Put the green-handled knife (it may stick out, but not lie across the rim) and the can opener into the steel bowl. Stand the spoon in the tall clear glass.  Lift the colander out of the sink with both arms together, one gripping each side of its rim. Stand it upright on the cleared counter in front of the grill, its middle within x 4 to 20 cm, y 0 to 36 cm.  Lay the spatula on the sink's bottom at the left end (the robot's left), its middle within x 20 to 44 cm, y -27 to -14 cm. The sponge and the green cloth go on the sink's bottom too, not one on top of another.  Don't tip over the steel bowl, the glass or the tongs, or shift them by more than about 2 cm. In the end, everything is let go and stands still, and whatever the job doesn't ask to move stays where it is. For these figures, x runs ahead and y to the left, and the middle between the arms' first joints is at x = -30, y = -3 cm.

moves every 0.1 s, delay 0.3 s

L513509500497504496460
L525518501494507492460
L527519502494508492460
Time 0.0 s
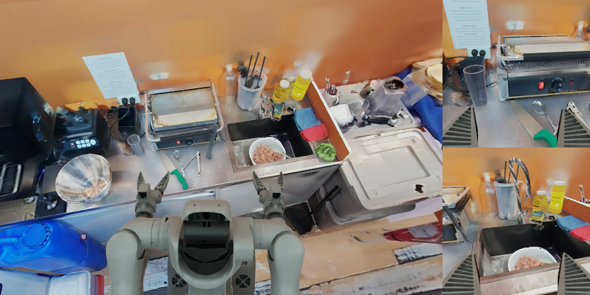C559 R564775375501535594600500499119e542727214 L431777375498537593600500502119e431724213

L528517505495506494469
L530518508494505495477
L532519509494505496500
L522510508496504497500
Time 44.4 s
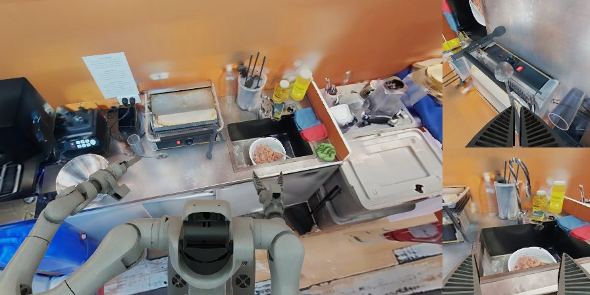C559 R564775375501535594600500499119e542727214 L416751381536555575424564489008e383671240

L490490513502511516492
L490491514502511516492
L490490513502511516492
L491490513502511516492e490504517
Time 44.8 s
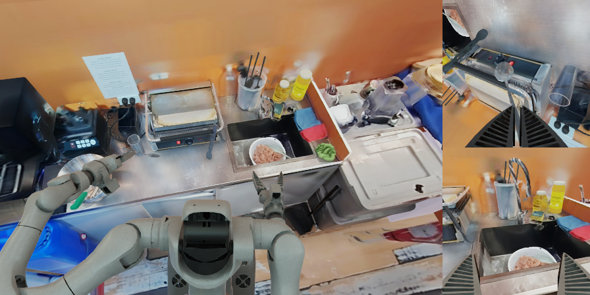C559 R564775375501535594600500499119e542727214 L410746386533560573410544504008e381669244

L491491514502511516492e490505517
L491487517503512517492
L491488518502511517492
L493492523501510516492
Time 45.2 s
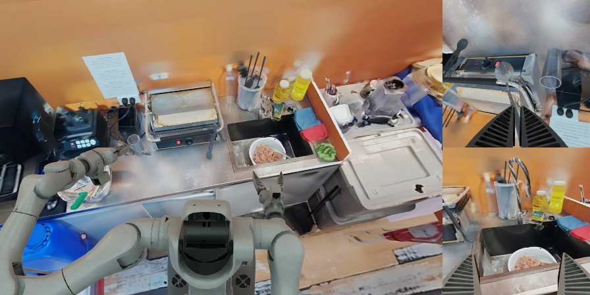C559 R564775375501535594600500499119e542727214 L405743391528566570404521518008e378669251

L494495528501509517492
L496498531501508516492e488508536
L497500530501506513492e489510535
L499496528502505511492
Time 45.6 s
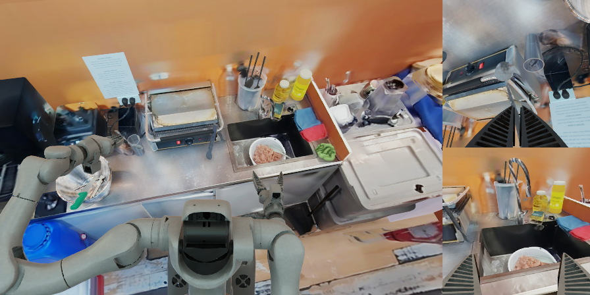C559 R564775375501535594600500499119e542727214 L399738400520569570405496531008e375669260

L501497517501503506492
L502501512500503505492
L498499514501503506492
L501499513501503505492
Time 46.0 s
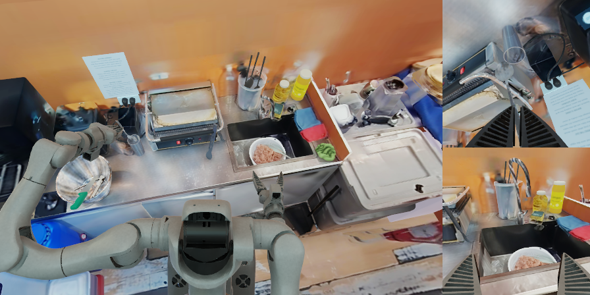C559 R564775375501535594600500499119e542727214 L397738410514571569409481537008e372671271

L501500511500502504492
L501500509500502503492
L502500507500502503492
L502499506
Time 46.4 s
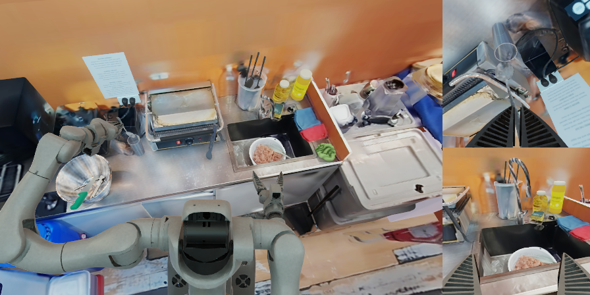C559 R564775375501535594600500499119e542727214 L395737415510571570412474539008e371672276

L502500506500501502492
L501500506500501503492
L501499507500502503492
L501499505
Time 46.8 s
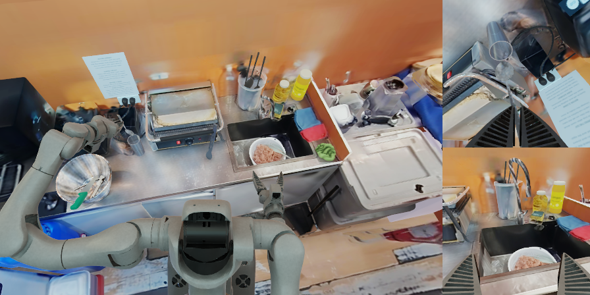C559 R564775375501535594600500499119e542727214 L395737417508571570413471540008e371672279

L502500501
L502500500
hold
hold
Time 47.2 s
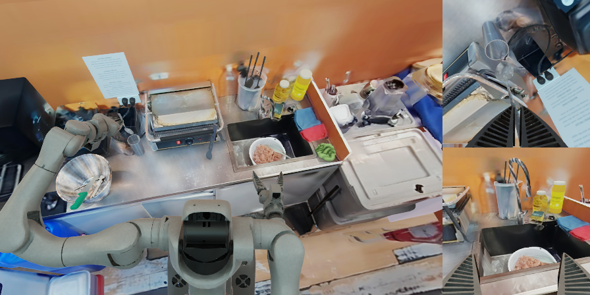C559 R564775375501535594600500499119e542727214 L395737419507571570414468541008e371673281

L499511503499500498492
L498523505497500496492
L498533504497501497492
L501536503
L502524501
L500522501e499510501
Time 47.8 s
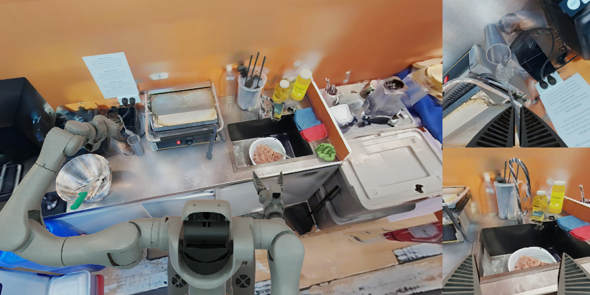C559 R564775375501535594600500499119e542727214 L394745420509573568413472542008e371674282

L500530502e498512502
L503512507
L504515506
L502526502
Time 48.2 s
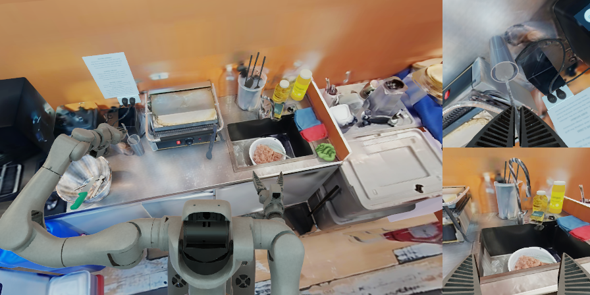C559 R564775375501535594600500499119e542727214 L393759419510575566413474542007e370676284

L502524500
L501519501
L501518502
L500517501e499510503
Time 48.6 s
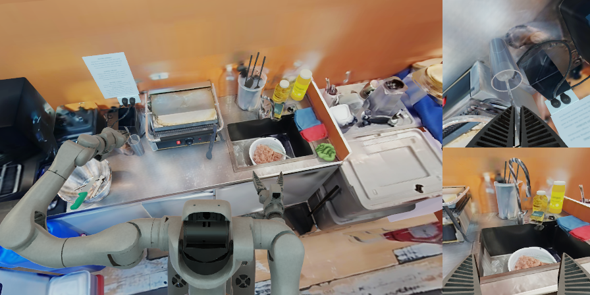C559 R564775375501535594600500499119e542727214 L394767420510573567414473542007e370678285

L501514502e499510502
L502497508
L502499506
L501504503
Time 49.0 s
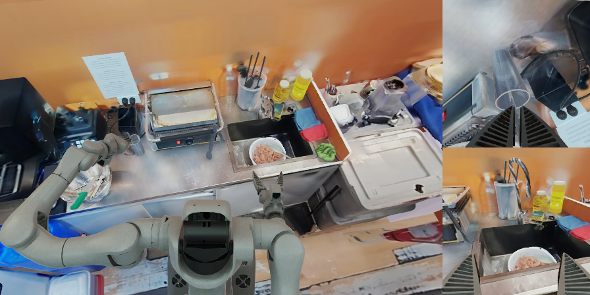C559 R564775375501535594600500499119e542727214 L394775419510574566413473543007e370680286

L501506502
L501506501
L501506501
L501506502
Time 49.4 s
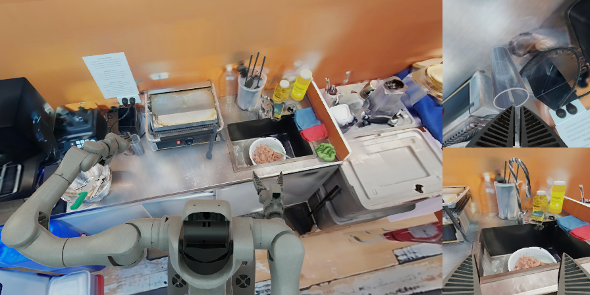C559 R564775375501535594600500499119e542727214 L394776420510573567414473542007e370681286

L502506501
L502503501500500500521
L502501501500500500521
L502500501501500500517
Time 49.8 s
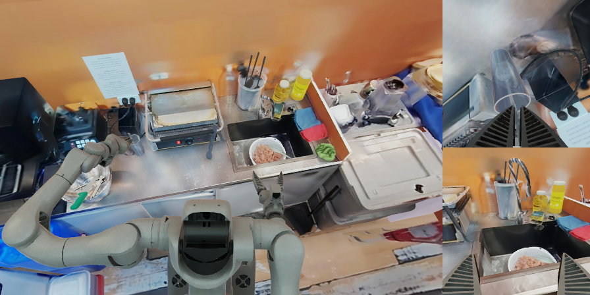C559 R564775375501535594600500499119e542727214 L394778420510573567413473542007e370681287

hold
L502501500
hold
hold
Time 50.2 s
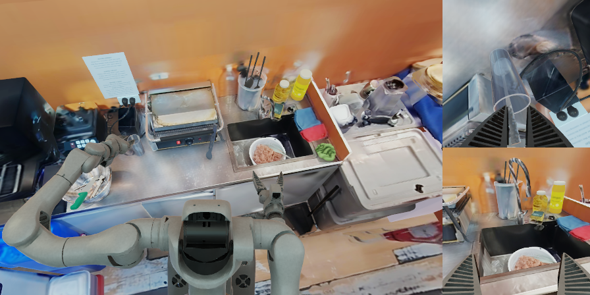C559 R564775375501535594600500499119e542727214 L394778420509573568413472542026e370681287

hold
hold
hold
hold
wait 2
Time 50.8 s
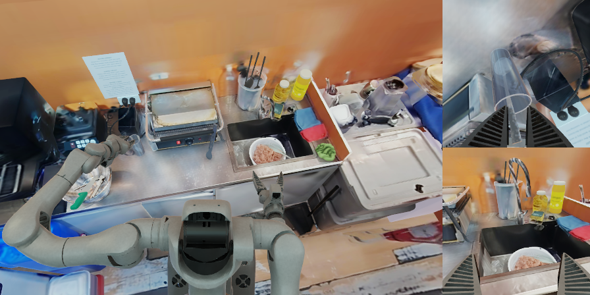C559 R564775375501535594600500499119e542727214 L394779420510573568413473542026e370681287

hold
R503502508499498500460 L499486495
R506505515497496499460 L499472489
R505504520497495499460 L497463487
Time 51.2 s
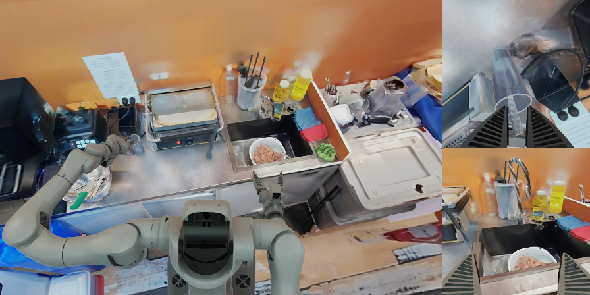C559 R564775375501535594600500499119e543729215 L394779420510573568413473542026e370681286

R502500516499497499460 L497475490
R503500517499497499463 L498475489499499498531
R506503519498495499487 L501470486499498497531
R506504523498494499500 L500465485500497497517
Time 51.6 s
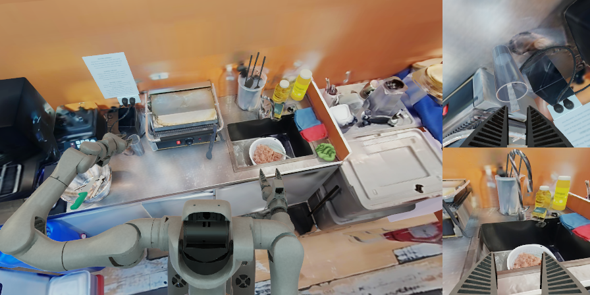C559 R567777381497539592600499503043e547740220 L394768416510573568414472542026e370679280

R508507526496494498500 L505479486500494491500
R510509530494493498500 L510492488499490486500
R511509531494492497500e549536556 L511497490499489484500
R513509531494492496500e551526555 L512497491500489484500
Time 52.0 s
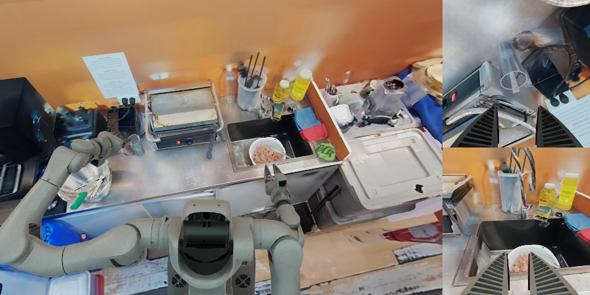C559 R570780388492544589599497510028e557753232 L396758410513573568410481538056e370677274

R514511528493492495500 L511497491500489485500
R514510527493493495500 L512497491500489485500
R514510525493493495500 L512497491500488484500
R515511523492493495500 L511497491500488484500
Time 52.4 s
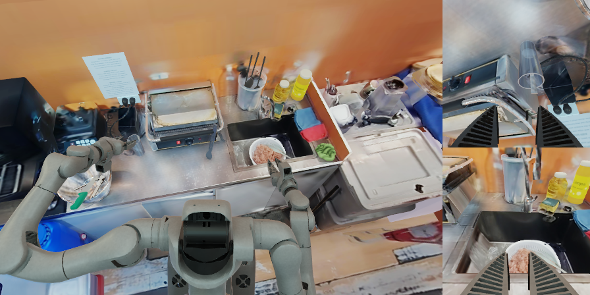C559 R576786399485554583598494521028e574764252 L402758405519571568403503523056e371678268

R515512521492494494500 L511497492499489484500
R514512521492494494500 L511498492499489484500
R514512519492494494500e538481535 L510498493499488485500
R515512518492494494500e537477533 L509497493499488485500
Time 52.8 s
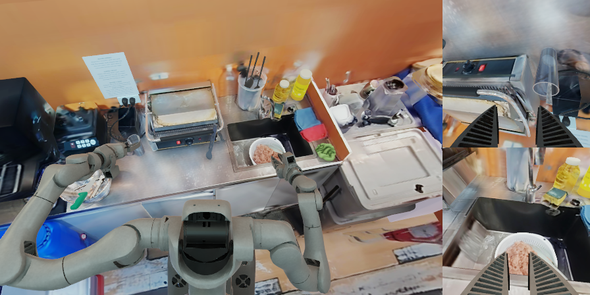C559 R581792407482564575595491531028e590764269 L408758401524567570404527507056e372678262

R518512517492495493500 L510497493500488485500
R517511516492495494500 L509498493499488484500
R517511516492495494500 L509497494499488484500
R517510516492495494500 L509497494499488485500
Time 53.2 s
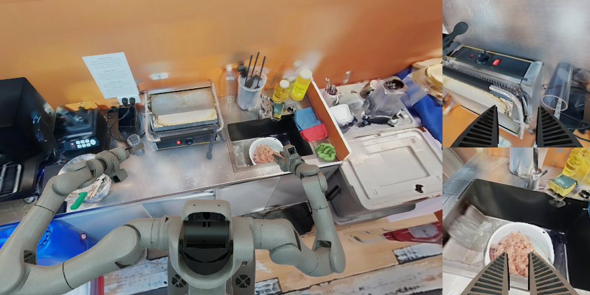C559 R586799414481574565591488540028e602757283 L413759398526563573413548490056e373679257

R517508517493494494500e522469532 L510497494499488485500
R517506518493495494500e520468532 L509498495499489484500
R520506518493495493500 L508498495499488484500
R520502520494495493500 L507496496499488485500
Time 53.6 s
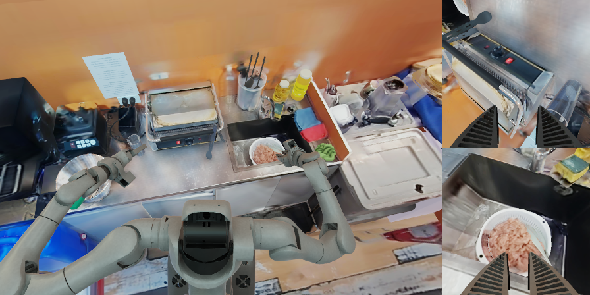C559 R591806418482583553587488549028e610748295 L417759394528559576429566475056e375681252

R521501521495496493500 L506496497499488485500
R520500522495496494500 L506497497498488484500
R518500522495496494500 L507497498498488484500
R517498523495496494500 L506497498498488485500
